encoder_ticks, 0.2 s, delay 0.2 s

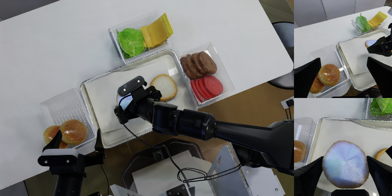R joints 54 98 -71 -18 37 55, 281 41 97, 44 29 -85, 25 -95 -20, 91. L joints -23 38 -29 8 28 -10, 225 203 175, 80 -23 -55, -32 -95 -6, 99. Camera 162 27 756, 17 -6 -98, -34 -94 0
2668,3158,1244,1840,2473,2673,91,1784,2478,1722,2141,2363,1932,99

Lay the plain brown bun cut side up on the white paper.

2714,3222,1312,1513,2397,2896,80,1912,2607,1562,2005,2598,2130,100
